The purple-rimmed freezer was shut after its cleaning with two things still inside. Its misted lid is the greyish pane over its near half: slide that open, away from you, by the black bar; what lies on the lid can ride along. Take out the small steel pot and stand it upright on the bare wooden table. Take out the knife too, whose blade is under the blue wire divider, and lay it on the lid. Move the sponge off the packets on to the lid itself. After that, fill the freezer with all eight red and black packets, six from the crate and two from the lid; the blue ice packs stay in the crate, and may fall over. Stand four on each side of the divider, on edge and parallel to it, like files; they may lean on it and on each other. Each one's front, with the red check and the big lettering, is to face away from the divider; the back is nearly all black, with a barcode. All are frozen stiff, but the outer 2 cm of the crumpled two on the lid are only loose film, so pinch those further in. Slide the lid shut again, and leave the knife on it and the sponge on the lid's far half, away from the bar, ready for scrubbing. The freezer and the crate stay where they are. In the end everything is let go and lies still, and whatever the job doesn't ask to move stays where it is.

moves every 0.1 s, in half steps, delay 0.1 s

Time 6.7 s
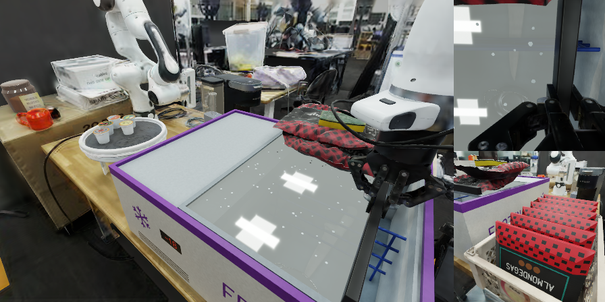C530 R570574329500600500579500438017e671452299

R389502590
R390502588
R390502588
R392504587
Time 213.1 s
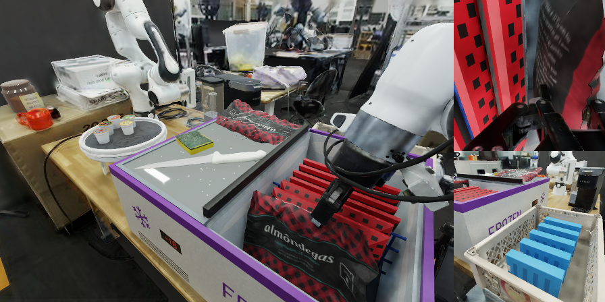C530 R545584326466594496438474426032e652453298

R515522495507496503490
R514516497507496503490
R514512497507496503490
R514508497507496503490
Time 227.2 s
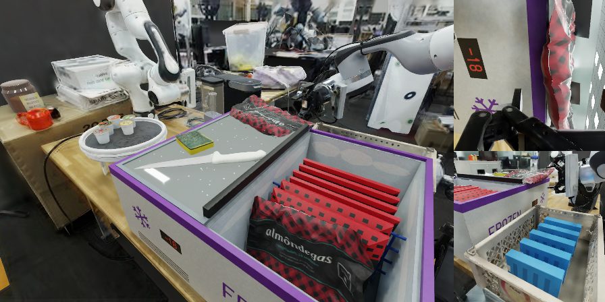C530 R563568449419520445484402488084e658517380

R496496513495510505500
R496496511496510503500
R496496511496508503500
R496496509496508503500
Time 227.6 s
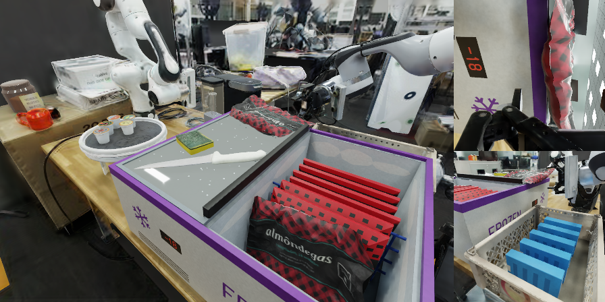C530 R563568449418519446484402489084e658518380

R497496507498506502500
R501496504
hold
R502496498
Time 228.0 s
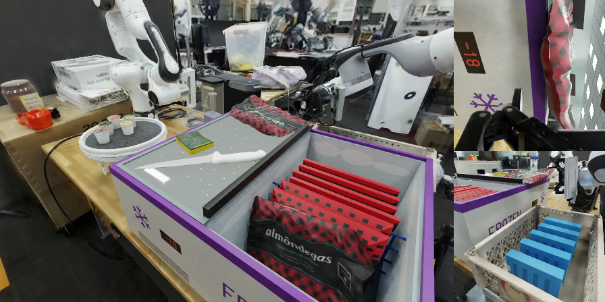C530 R562568451416517448486401491084e658518380

R502496498
R500498498
R500500498
hold
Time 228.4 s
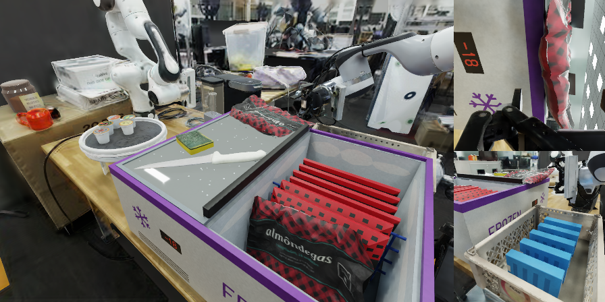C530 R562568450416517448485401491084e659517380

hold
R502504500
hold
hold
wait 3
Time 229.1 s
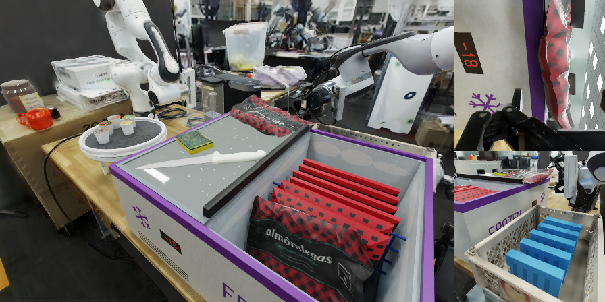C530 R562568450416517448485401491084e658516380

R483504487500492500500
R467506476500486498500
R462506472500484498500
R458510471500486498500
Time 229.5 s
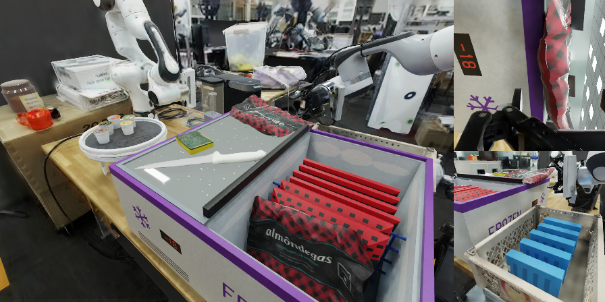C530 R560567448418517446486402490084e657517380

R465512476498490498500
R472514481498494498500
R479512486
R482512489
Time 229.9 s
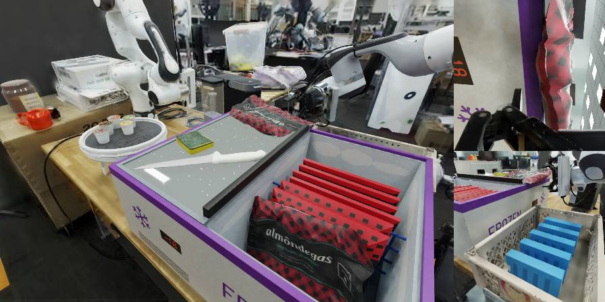C530 R555568444420517443486402489084e654517379

R484510493
R484510491
R482508489
R479508488
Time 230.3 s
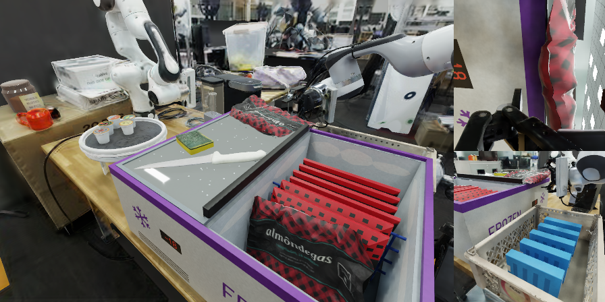C530 R553569443420518443486402490084e653517379

R480504490
R484500491
R489498494
R491496496
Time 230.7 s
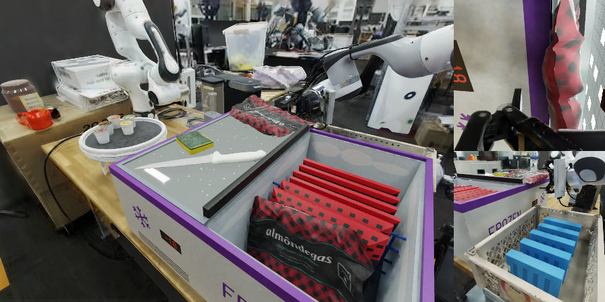C530 R552570442420518443485402490084e653517379

R493496497
R493496497500500500460
R493498497500500500460
R496498499500500500460
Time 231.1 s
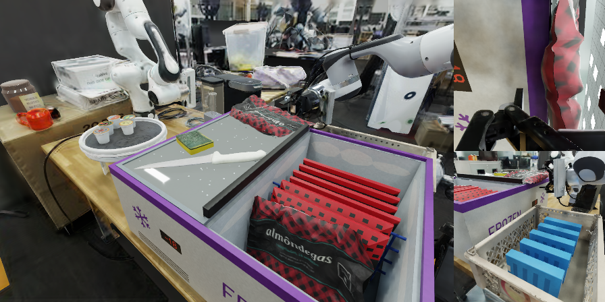C530 R551570442420518443486402490071e653517379

R500500498500500500460
R502502500500500500460
R502502500500498500460
R502504500500498500460
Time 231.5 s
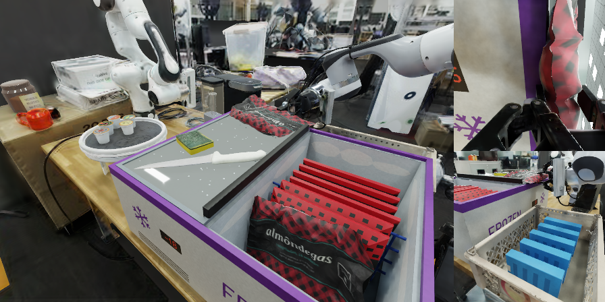C530 R551569442420517443486402490040e653517379

R502504500500498500461
R502504500500498500461
R502504500500498500462
R502504500
R502504500
R502504500
R502504500
R502504500
hold
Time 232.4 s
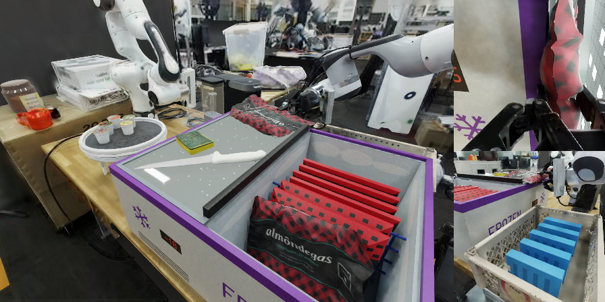C530 R551570442420517443486401490038e653517379

hold
hold
hold
hold
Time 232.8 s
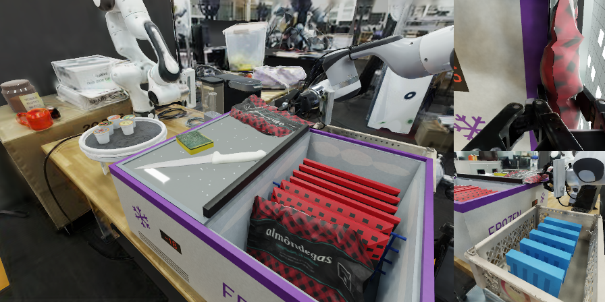C530 R551570442420516442487401490038e653518379

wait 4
R505472503
R507442505
R491400496503500495490
R473364487505502493490
